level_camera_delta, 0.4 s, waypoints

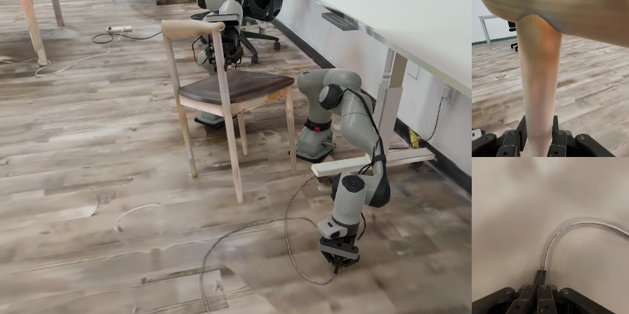R 343 1090 926, -4 100 -9, -93 0 38, 0. L -52 507 1293, -13 33 -93, -98 9 17, 31. Camera 1107, 0 56 83, 100 0 0

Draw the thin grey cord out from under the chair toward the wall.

R506487503500502497499 L500500500500501500470
